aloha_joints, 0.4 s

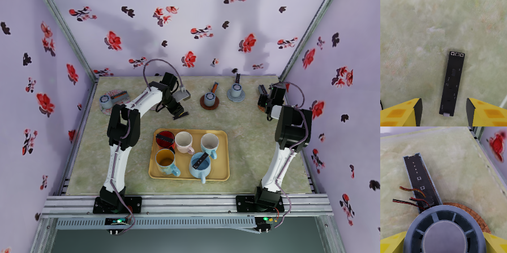R joints -14 122 72 12 2 1, 533 -440 54, 75 -23 -62, -28 -96 1, 58. L joints -24 132 110 -47 13 31, 469 56 66, 23 -34 -91, -84 -54 0, 41. Camera -168 2 960, 51 -1 -86, -1 -100 1
[-0.414, 2.300, 1.914, -0.821, 0.222, 0.541, 0.44, -0.236, 2.124, 1.250, 0.213, 0.044, 0.022, 0.63]

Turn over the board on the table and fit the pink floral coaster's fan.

[-0.433, 2.396, 2.065, -0.936, 0.269, 0.696, 0.44, -0.236, 2.126, 1.244, 0.219, 0.043, 0.021, 0.19]
